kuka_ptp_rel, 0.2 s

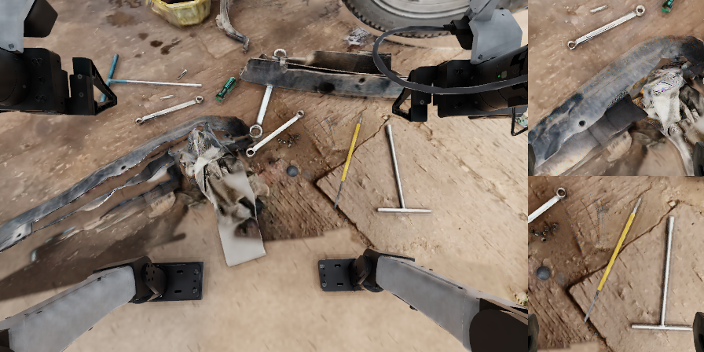R joints -11 78 97 -86 -5 -11, 268 -274 310, 40 2 -92, 3 -100 -1, 98. L joints 10 77 93 -81 7 12, 282 270 324, 45 -4 -89, -6 -100 1, 98. Camera 55 1 598, 33 -3 -94, -3 -100 2

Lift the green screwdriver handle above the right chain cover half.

R: PTP_REL {A1 3.62, A2 -2.57, A3 -6.37, A4 3.92, A5 0.65, A6 1.06}
L: PTP_REL {A1 -2.43, A2 1.12, A3 -3.28, A4 5.28, A5 0.29, A6 -0.20}
